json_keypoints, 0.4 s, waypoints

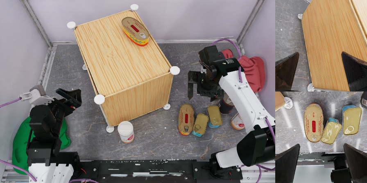R 261 -237 186, 27 2 -96, -8 -100 -4, 84. L 237 292 254, 98 4 -20, 15 -82 56, 84. Camera -156 1 961, 50 3 -86, 1 -100 -3
{"right": {"points": [228.5, -239.2, 302.0, 265.1, -185.1, 188.7, 256.9, -288.6, 184.2]}, "left": {"points": [119.9, 287.2, 278.1, 245.1, 249.6, 283.3, 229.8, 334.6, 225.3]}}

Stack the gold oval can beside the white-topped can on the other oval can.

{"right": {"points": [256.0, -202.4, 225.3, 281.9, -153.5, 106.8, 268.1, -256.5, 106.9]}, "left": {"points": [119.9, 287.2, 278.3, 245.1, 249.5, 283.5, 229.9, 334.5, 225.6]}}
